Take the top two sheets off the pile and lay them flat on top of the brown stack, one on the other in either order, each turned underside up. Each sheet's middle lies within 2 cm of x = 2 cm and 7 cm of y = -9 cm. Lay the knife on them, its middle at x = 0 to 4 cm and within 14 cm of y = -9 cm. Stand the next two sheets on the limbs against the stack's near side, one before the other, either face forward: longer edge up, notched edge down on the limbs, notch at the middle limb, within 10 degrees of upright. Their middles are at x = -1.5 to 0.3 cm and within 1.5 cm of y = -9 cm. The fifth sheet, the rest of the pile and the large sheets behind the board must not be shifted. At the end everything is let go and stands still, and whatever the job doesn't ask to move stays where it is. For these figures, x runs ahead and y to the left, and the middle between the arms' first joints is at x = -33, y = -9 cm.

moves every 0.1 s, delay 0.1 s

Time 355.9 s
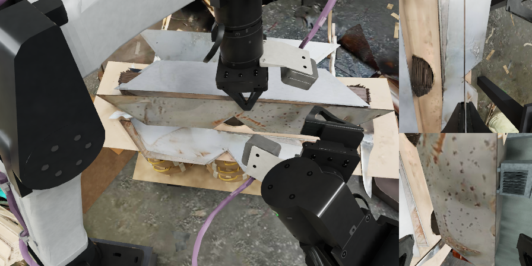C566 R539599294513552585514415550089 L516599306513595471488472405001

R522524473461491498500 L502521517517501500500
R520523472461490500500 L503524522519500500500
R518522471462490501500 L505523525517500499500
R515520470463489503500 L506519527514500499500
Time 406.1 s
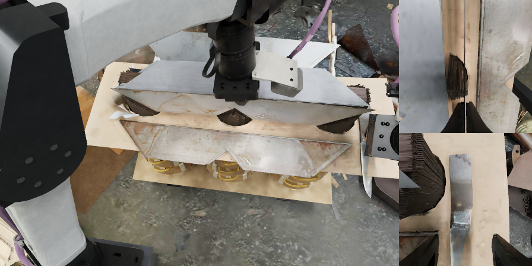C566 R577621301511590542598497483045 L515611315513599492486493401001

R494500497497498505500
R494500497497497505500
R494500496497497504500
R495500496497497504500
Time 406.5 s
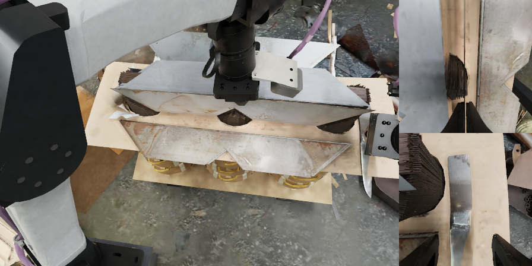C566 R577621301510590542598497482045 L515611315513599492486493401001

R495500496497498504500
R495500496497498504500
R495500496497498504500
R495500496497497504500
R495500496497497504500
R495501495497498503500
R495502494496498503500
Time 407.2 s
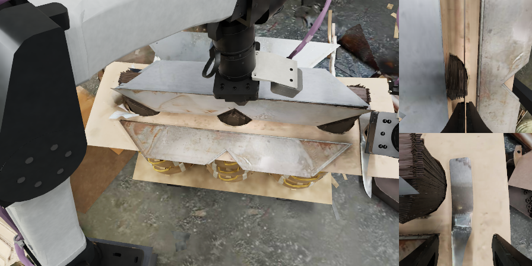C566 R577620302509590543598499482045 L515611315513599492486493401001

R495502493496498503500
R495502493496498503500 L500504501
R496502493496498503500 L500507501
R495502493496498503500 L500507501
R495502493496498503500 L501508502
R495502493496498503500 L502507502501499499500
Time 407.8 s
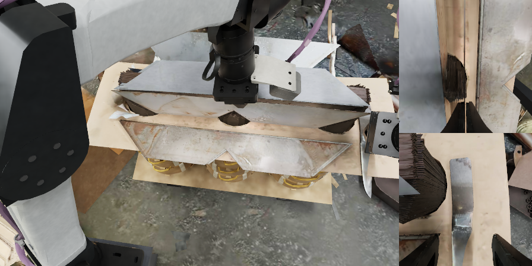C566 R577620302509590543598499482045 L514613315512599491486493401001

R496502493496498503500 L502507503
R495502493496498503500 L501507503
R496502494497498502500 L502506503
R497501495497498502500 L501504503
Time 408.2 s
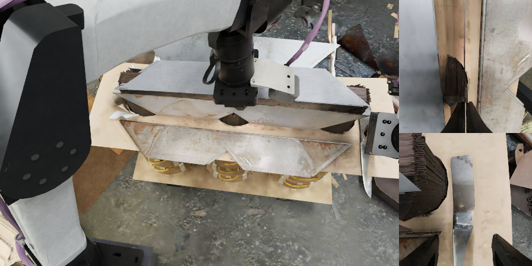C566 R577621301508590542598499482045 L515616315512599491486493401001

R497501496497498502500 L501502502
R497501496497498502500 L501500502
R497501496497498502500
R497502495497498502500
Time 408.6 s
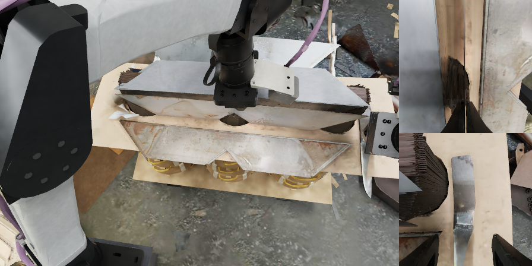C566 R576620301508591542598500482045 L515617316513599491486493401001

R498502495497498501500
R498502495497498501500
R498502495497498501500
R498502495497498501500
R498502495497498501500
R498502496498499501500
R498501497
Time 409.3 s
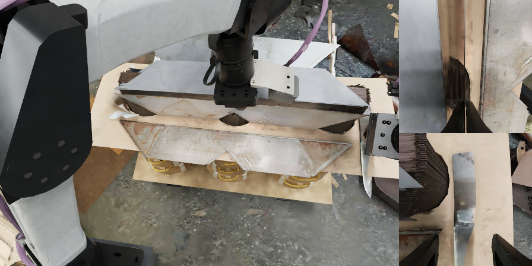C566 R576621301507591540599500483045 L515617316513599492486494401001

hold
hold
hold
hold
L500500500500500499508
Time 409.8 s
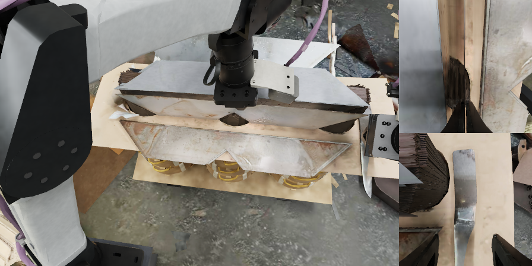C566 R576621300507592540599500483045 L515617316513599492486493401001

L500500500500500499508
L500500500500500499507
hold
hold
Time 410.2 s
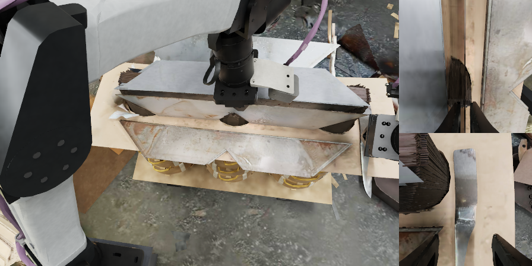C566 R576621300506592540599500483045 L515617316513599492487494401008

hold
L501496500
L501492501500501500500
L501487501
L501482502
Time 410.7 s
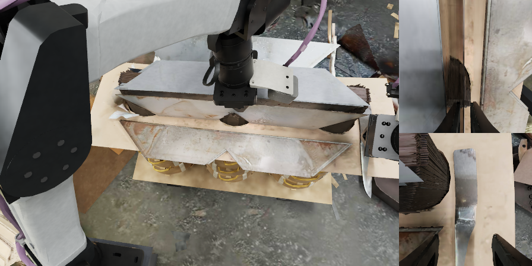C566 R576621300506592540599500483045 L515617316513599492487493401008

L501480502
L500481500
L499482498
L499484498
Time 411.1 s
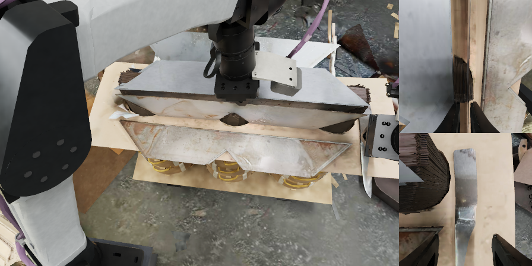C566 R576621300506592540599500483045 L515613317514599492487494401008

L499484498
L499484498
L499484498
L499485498
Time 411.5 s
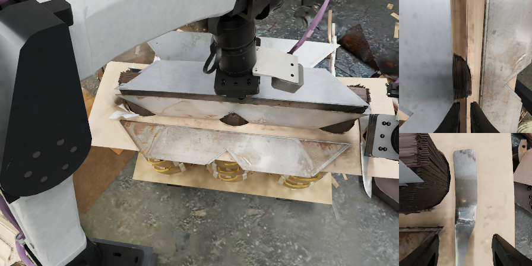C566 R576621300506592540599500483045 L515610317513599491487493401008

L500486498
L500488499
L500489499
L500489499
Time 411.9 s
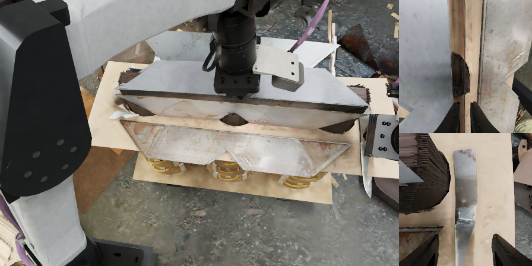C566 R576621300506592540599500483045 L515609317513599491487493401008

L501489499
L501490500
L501489500
L501489500
L501490500
L501490500
L501490500
L501490500
L501490500
L501490500
L501491499
L500494499
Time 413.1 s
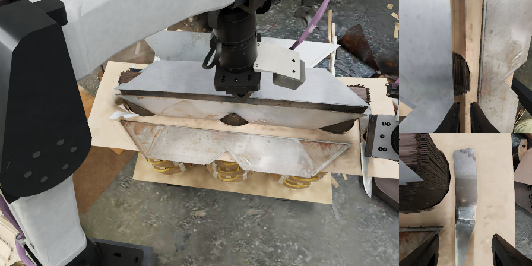C566 R576621300506592540599500483045 L515608317513599491487493401008

L499496498
L500496499
L500496499
L500496499
L500496499
L500496499
L500496499
L500497499
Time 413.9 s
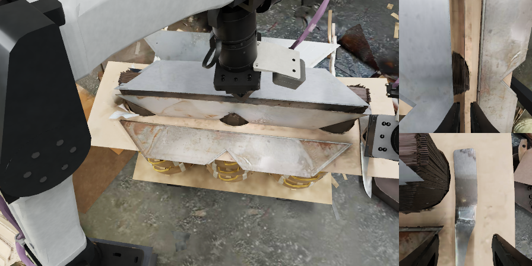C566 R576621300506592540599500483045 L515607317513599491487493401008

hold
hold
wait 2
L505500510507499498500
L510499520515498496500
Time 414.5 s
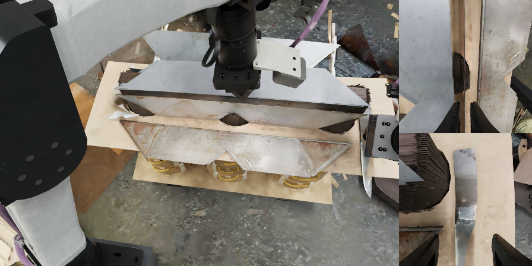C566 R576621300506592540599500483045 L515606317513599492486494401008

L508498519522497495500
L504497514526497494500
L502495506528497494500
L502493504529496493500
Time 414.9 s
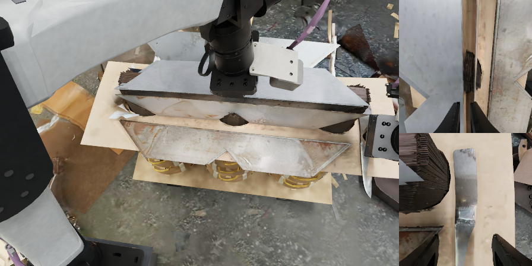C566 R576621300506592540599500483045 L514606318516598508486510401008

L502493505530496493500
L502493506530495493500
L504497504527496492500
L506499502525498491500
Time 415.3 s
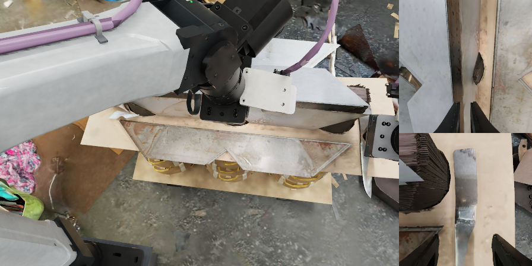C566 R576621300506592540599500483045 L511606313520593531485534407008

L507508503519498491495
L507515506514498492495
L504521509508497496500
L501522509505497498500
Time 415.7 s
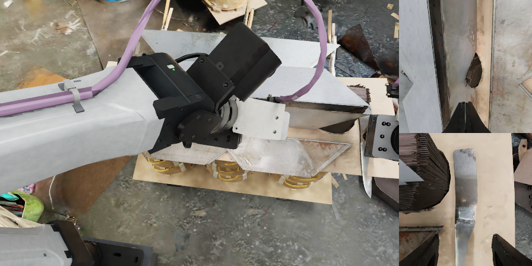C566 R576621300506592540599500483045 L510609309525587542485546413000

L500521508503497500500
L499521507501497501500
L500517506501497501500
L501511506
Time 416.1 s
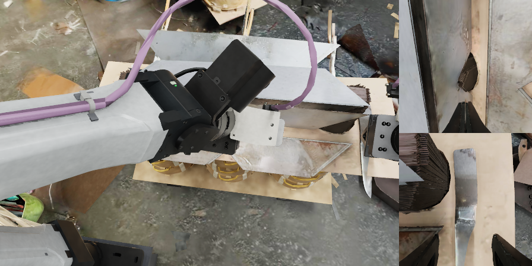C566 R576621300506592540599500483045 L510614309525587543485548413000

L502510511502498500500
L502510515502498500500
L502510515
L503508516
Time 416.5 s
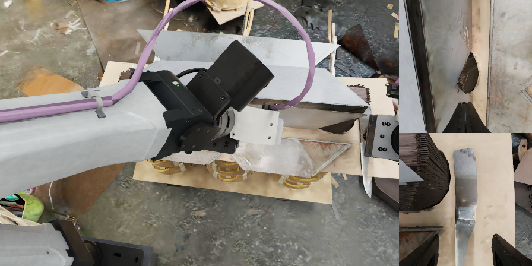C566 R576621300506592540599500483045 L510616310524587543485547413000

L505505516
L506504518503498499500
L508502516503499498500
L509501516503499498500
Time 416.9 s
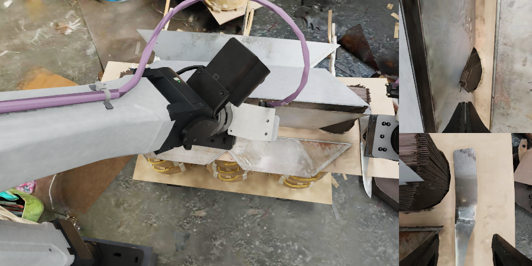C566 R576621300506592540599500483045 L508618312522587543485547413000

L509501517502499498500
L508502515
L507502512
L506503509
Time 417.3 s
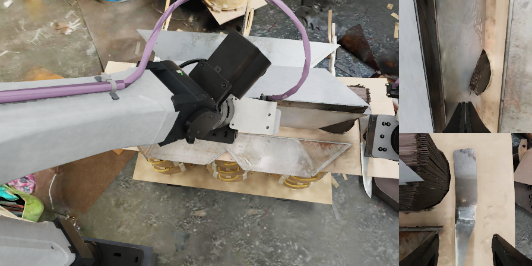C566 R576621300506592540599500483045 L509618315522587544486547413000

L506503508
L506503508
L506503509
L506503509
L506503509
L506502509
L506503509
L505502507
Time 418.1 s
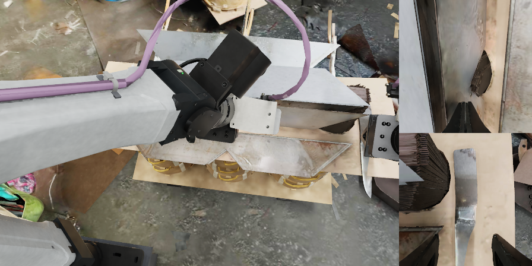C566 R576621300506592540599500483045 L509618316522587544486547413000

L505500506
L505500506
L504501506
L505500506
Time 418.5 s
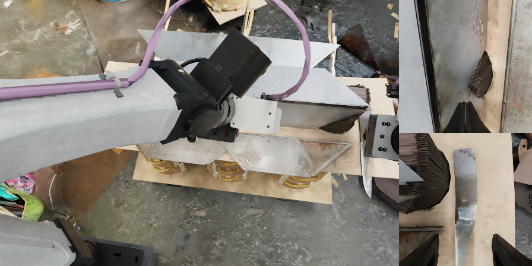C566 R576621300506592540599500483045 L509618316522587544486548413000

L504500506
L504501506
L504501505
L504501505
L504501505
L504501505
L504501505
L504501505
L503500504
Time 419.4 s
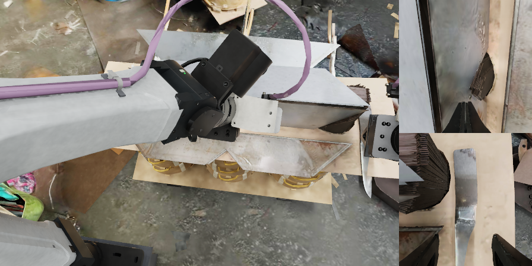C566 R576621300506592540599500483045 L510618316523587544486548413000

L501499503
L500499502
L500499502
hold
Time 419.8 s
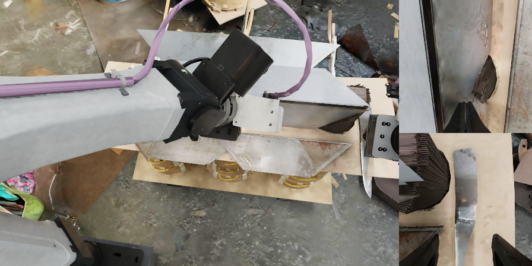C566 R576621300506592540599500483045 L511619317523586545486548414000

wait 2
L500499503
L500499504
L500500505
L500501504
L500501504
